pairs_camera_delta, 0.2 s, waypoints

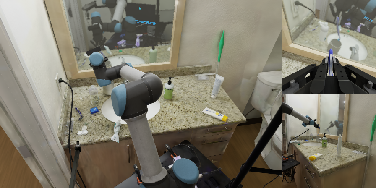R -284 -215 1386, -14 -8 99, 91 -40 9, 9. Camera 995, 0 -76 -65

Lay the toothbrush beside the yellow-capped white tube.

position x=+0 y=-15 z=-16 rotation rx=-0.1 ry=+0.1 rz=-0.1 grip=-8
